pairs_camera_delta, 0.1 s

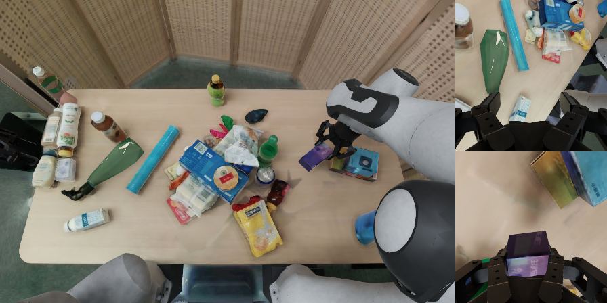R 329 -4 843, -27 52 81, 58 76 -30, 44. L -503 5 634, 57 39 72, 59 41 -69, 79. Camera 907, 0 -36 -93

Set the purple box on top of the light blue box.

R: position x=+88 y=+0 z=-10 rotation rx=+0.5 ry=+8.5 rz=+23.9 grip=-18 | L: position x=+0 y=+0 z=+0 grip=+1
